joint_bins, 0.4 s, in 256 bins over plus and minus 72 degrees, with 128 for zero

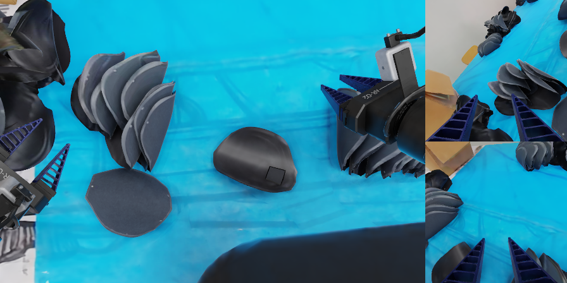R joints 0 -46 2 -130 -52 52 -82, 412 -192 179, 71 46 -54, 43 -88 -19, 39. L joints 23 73 -14 -115 25 -23 102, 365 259 191, 77 -61 -20, -59 -55 -59, 55. Camera 139 35 849, 28 -3 -96, -10 -99 0

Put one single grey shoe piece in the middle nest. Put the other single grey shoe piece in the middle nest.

119 119 130 139 102 134 118 95 124 142 121 140 113 108 130 136
